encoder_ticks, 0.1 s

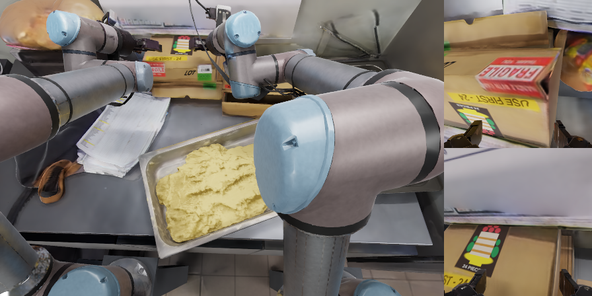R joints 104 -56 91 -168 -78 192, 739 95 190, 59 38 -71, 24 -93 -29, 87. L joints 87 -63 102 -169 -110 -1, 737 296 189, 60 -37 -71, 24 93 -28, 86. Camera 81 2 769, 43 4 -90, 4 -100 -3
3236,1412,3080,132,1162,4233,87,3041,1330,3210,120,797,2034,86

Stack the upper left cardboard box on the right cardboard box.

3236,1419,3076,128,1162,4232,88,3042,1338,3204,118,795,2035,85
